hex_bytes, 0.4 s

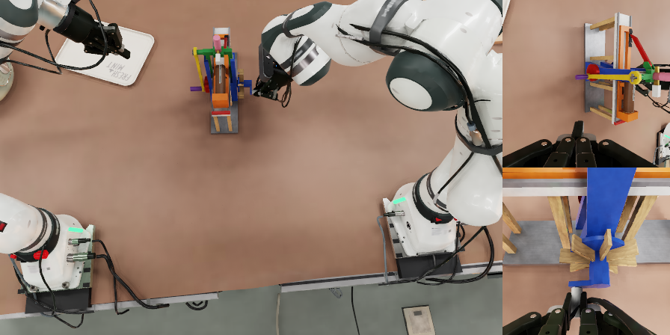R 12 1035 624, -57 82 0, -3 -2 100, 13. L -336 801 599, 57 82 1, 82 -57 1, 0. Camera 1088, -1 94 33, 100 1 0

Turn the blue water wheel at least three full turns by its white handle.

84B841787800800800FF2800800800800800800FFF
